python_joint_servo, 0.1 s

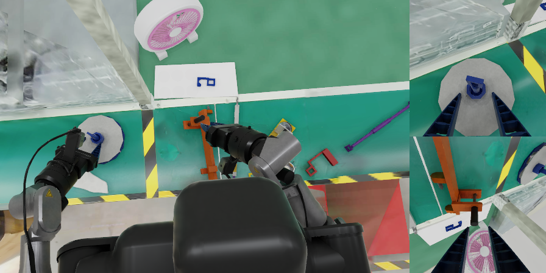R joints -1 -19 22 -129 155 -73 -56, 336 -24 141, 46 50 -73, -11 85 52, 30. L joints 22 38 9 -109 -112 -44 -50, 320 346 69, 65 -28 -70, -39 -92 0, 49. Camera 129 3 1147, 17 -1 -99, -8 -100 0
right.servo_j([-0.019, -0.328, 0.389, -2.258, 2.698, -1.269, -0.983])
right.gripper.move(0.030)
left.servo_j([0.390, 0.656, 0.161, -1.908, -1.954, -0.760, -0.868])
left.gripper.move(0.049)

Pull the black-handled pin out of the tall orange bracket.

right.servo_j([0.001, -0.318, 0.372, -2.256, 2.709, -1.266, -0.962])
left.gripper.move(0.050)
